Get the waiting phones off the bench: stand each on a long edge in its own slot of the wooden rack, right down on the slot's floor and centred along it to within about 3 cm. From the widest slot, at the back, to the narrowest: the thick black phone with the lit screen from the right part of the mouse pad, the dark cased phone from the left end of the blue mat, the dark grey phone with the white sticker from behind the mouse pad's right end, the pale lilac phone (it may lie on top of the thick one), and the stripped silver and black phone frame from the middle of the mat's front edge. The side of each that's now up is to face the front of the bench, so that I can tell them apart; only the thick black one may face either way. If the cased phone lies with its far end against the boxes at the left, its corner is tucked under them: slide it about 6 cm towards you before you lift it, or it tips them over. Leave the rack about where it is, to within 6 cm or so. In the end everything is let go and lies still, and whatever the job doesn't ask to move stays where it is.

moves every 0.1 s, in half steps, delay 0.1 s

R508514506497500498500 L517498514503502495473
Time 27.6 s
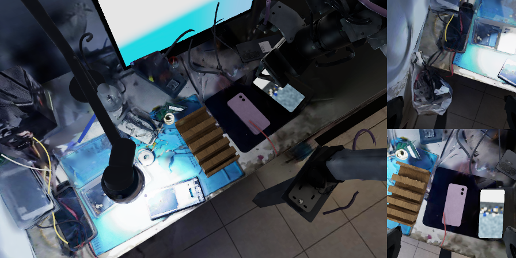C570 R544620333466590528565500576090 L445617219466589531565498576090

R515530510496502495500 L535498530506502492473
R521544515493502493500 L555496547509504487487
R522550518493500493500 L565492557514500483500
R522546521495498494500 L570488557516498482500
R513534517 L548490539513494485500
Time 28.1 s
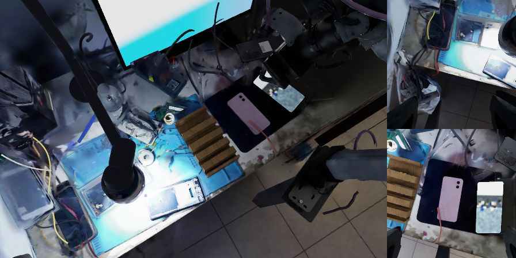C570 R548627335472592525567500574090 L454617226473589536569492572063

R513538517495496497500 L548490539513494482500
R513544519494496495500 L555490544514494481500
R519556521492498494500 L566488555517498480500
R511542515494498495500 L553490543514498483500
R513542517494498495500 L551490542514496483500
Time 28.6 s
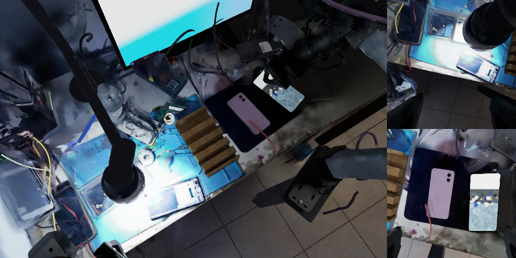C570 R553636338477595522568500573090 L466617235483589542569481569063

R516544519494498495500 L556488545517496480500
R525558523490498493500 L569488555518498478500
R517544514494498495500 L553488543516498482500
R516542516494496495500 L552488545517496480500
R519544518495498494500 L558486546518498478500
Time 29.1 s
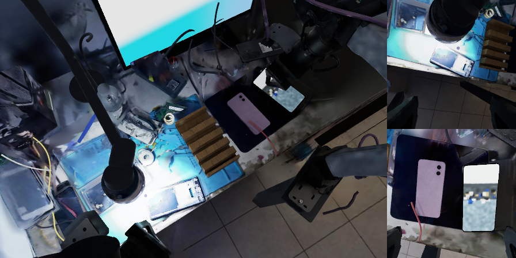C570 R558646342481597517569500573090 L478616243492587549568468566063

R526558521491500491500 L572488554520500475500
R521548515492498494500 L558494542514500481500
R523546516493498493500 L557498544515498479500
R525548520494498491500 L562504544515498476500
R529558521491500489500 L571506549517500473500
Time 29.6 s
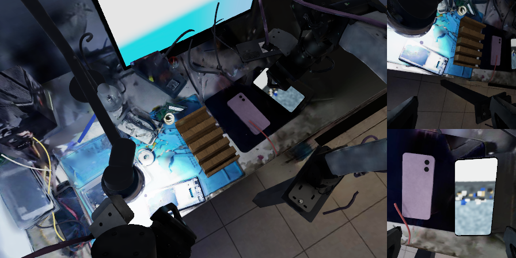C570 R562654345485598513569501572090 L489614250503581558564454561063

R532568521489500487500 L579508554521504468500
R532570521491500489500 L578510559524504466500
R527558517493498490500 L566506552522502469500
R524558515494498491500 L566504555527504465500
R522560514496498492500 L567500561534504460500
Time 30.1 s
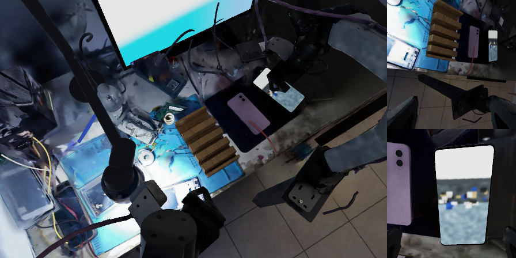C570 R567667349491599507570501571090 L503619258518574565557439554063

R517548507495498494500 L551500549528504468500
R512548504495498497500 L550496551533506465500
R508548503 L550490558540508462500
R507540497 L547512561543510457500
R505526496 L543518563544510453500
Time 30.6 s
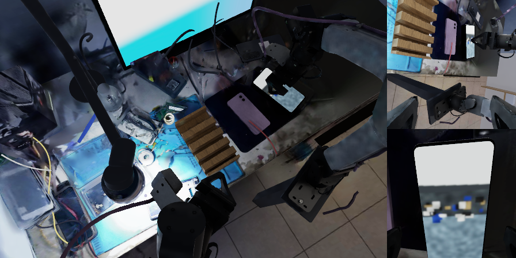C570 R569676351493600506570500572090 L512628267533561573545422544063

R503510500 L533518568548512451500
R504506498 L522518572549512452500
R505506494 L511512567548510453500
R504506491 L510498559548510458500
R504506491 L512480548547510462500
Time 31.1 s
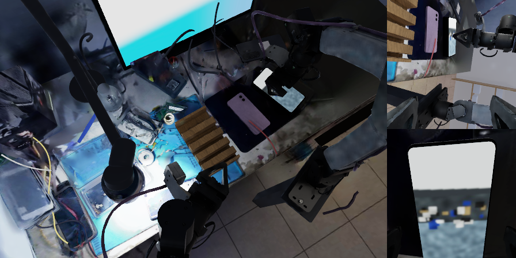C570 R569678352493600507570500572090 L517644277549538579524407530063

R503504492 L509462531540508475500
R502502494 L505462523535506478500
R502502494 L502468518530506482500
R501500496 L500488517524506483500
R501500496 L499502512516504484500
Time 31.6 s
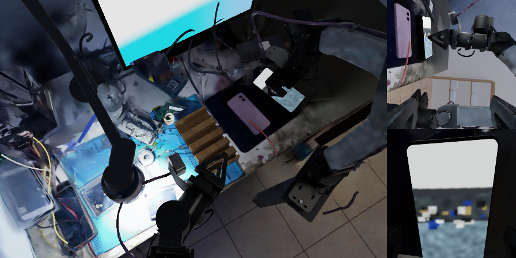C570 R570678351494600506569500572090 L518644283556516582510401512063

L499502509515504486500
L497496508515504486500
L497496508515504489500
L495500506514504488500
L497496505511502491500
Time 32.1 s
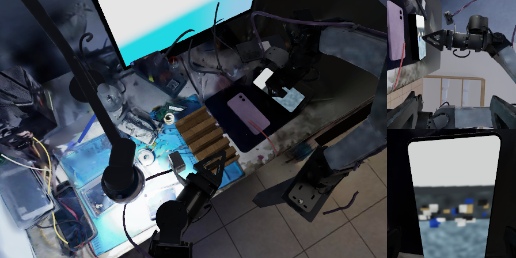C570 R570679351494600505569501572090 L519647285558508581503400507063

L496492502509502494500
L496488499508502496500
L496488499507500497500
L496492499
L496496499
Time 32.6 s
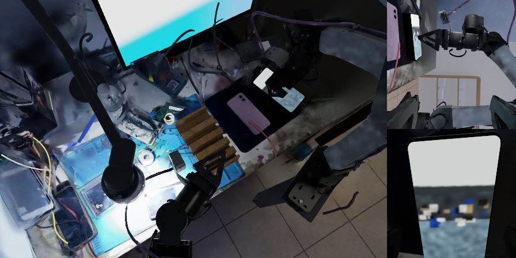C570 R570679351494600505569501572090 L519647286559503581501400504063

L496498499
L496502499
L498504499
L500506500
L501506498
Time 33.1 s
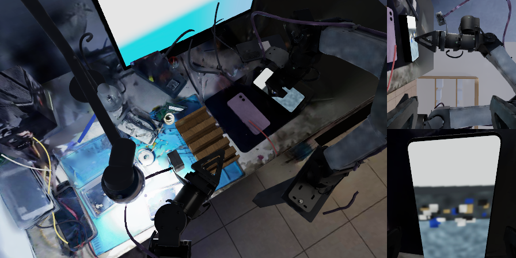C570 R570679351494600505569501572090 L518646286558501581500400502063

L501504498
hold
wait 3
R502506501
R503512502
R503514500
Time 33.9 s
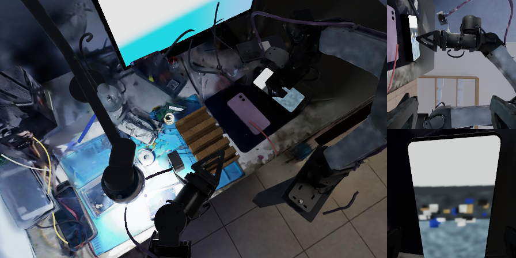C570 R570679351494600505569501572090 L518647286558502581500400502063

R504516501
R505518503
R503514507
R503510507
R501506506
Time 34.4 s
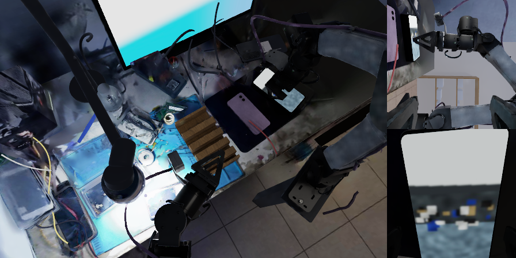C570 R570681350494600504570501572090 L518647286558502581500400502063

R501504506
R500504503
R500502503
hold
R500506503
R502510501
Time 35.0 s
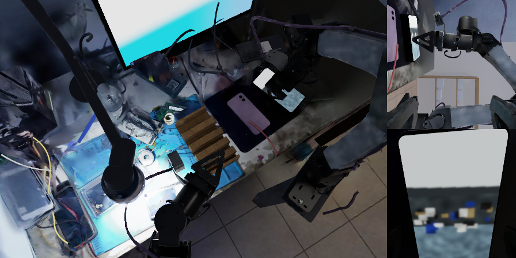C570 R570682350494600505570501572090 L518647286558502581500400502063

R500514500
R500518500
R499512502
R498512503
R498512503
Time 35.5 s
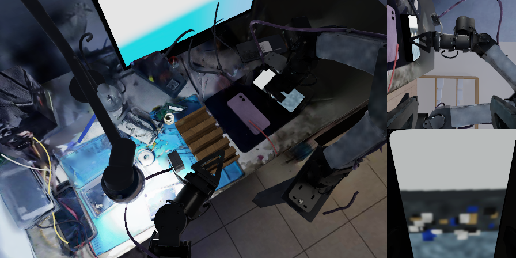C570 R571685350494600504569501572090 L518647286558502581500400502063

R499510502
R499512502
R499514502
R499512502
R499508502
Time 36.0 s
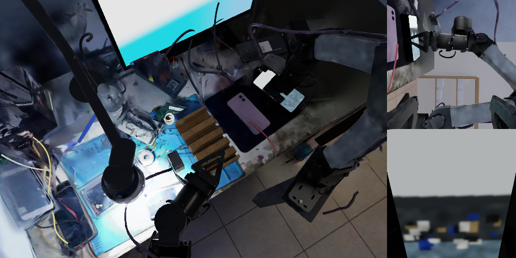C570 R571687350494600505569501572090 L518647286558502581500400502063

hold
hold
hold
hold
hold
R500500500501500498460
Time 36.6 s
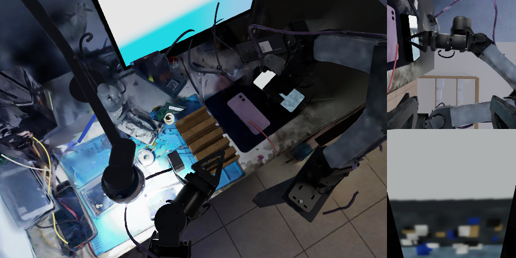C570 R571688351494600505569501572090 L518647286558502581500400502063

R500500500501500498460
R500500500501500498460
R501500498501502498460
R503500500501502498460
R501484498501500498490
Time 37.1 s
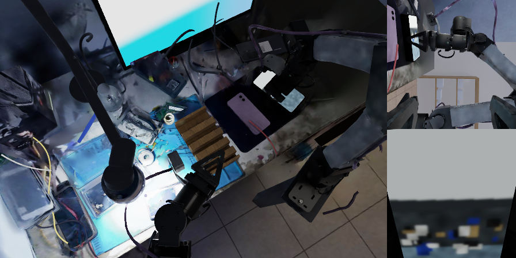C570 R571688351494600505569501572080 L518647286558502581500400502063

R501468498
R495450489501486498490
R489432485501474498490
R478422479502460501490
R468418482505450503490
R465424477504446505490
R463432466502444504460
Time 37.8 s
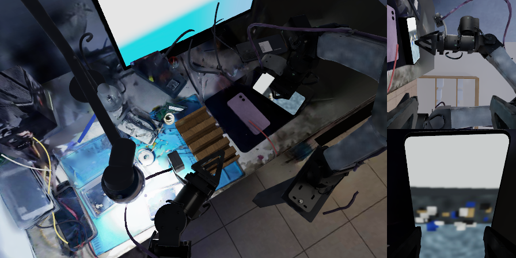C570 R569679347496600504556499583047 L518647286558502581500400502063

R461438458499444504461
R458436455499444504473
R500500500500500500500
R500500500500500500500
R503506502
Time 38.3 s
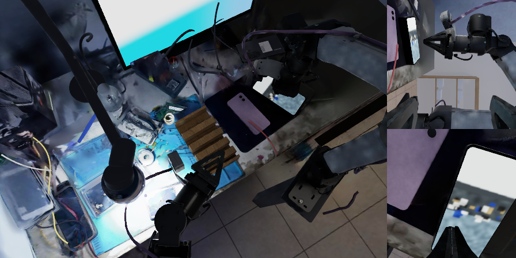C570 R565673342496600503534499594000 L518647286558502581500400502063

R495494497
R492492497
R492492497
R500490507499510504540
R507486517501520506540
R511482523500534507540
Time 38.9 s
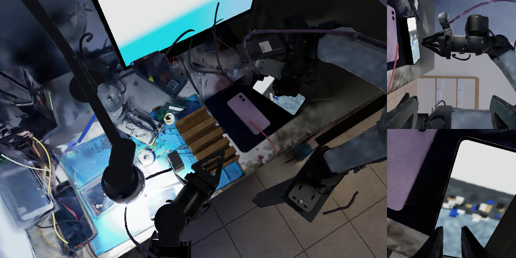C570 R566674343497600503537499593027 L518647286558502581500400503063

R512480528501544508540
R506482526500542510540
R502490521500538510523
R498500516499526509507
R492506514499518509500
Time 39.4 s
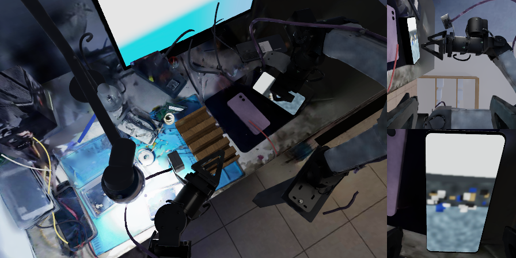C570 R570674346496600504556498583089 L518647286558502581500400503063

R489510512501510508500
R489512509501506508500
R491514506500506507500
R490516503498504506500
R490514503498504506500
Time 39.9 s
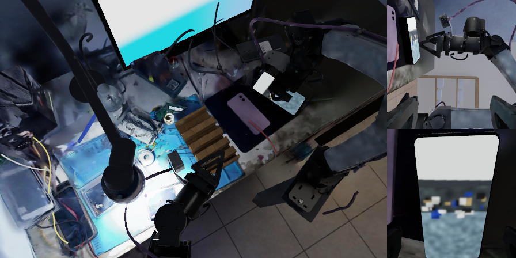C570 R570676347496600505559498580089 L518647286558502581500400503063

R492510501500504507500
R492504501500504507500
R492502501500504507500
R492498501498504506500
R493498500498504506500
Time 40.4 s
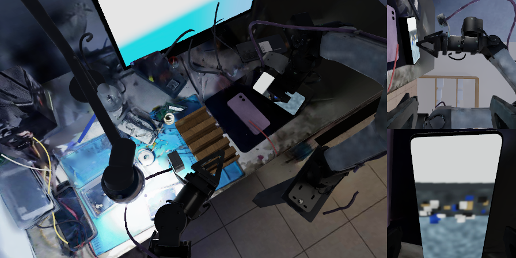C570 R570678347496600505560499580089 L518647286558502581500400503063

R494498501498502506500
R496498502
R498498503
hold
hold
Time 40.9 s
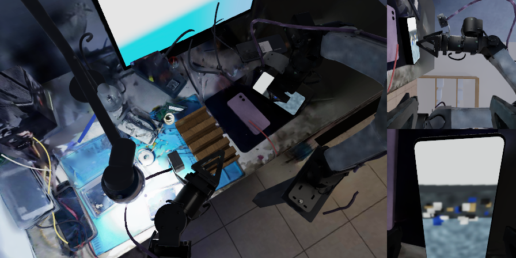C570 R569678347493600504561501579089 L518647286558502581500400503063

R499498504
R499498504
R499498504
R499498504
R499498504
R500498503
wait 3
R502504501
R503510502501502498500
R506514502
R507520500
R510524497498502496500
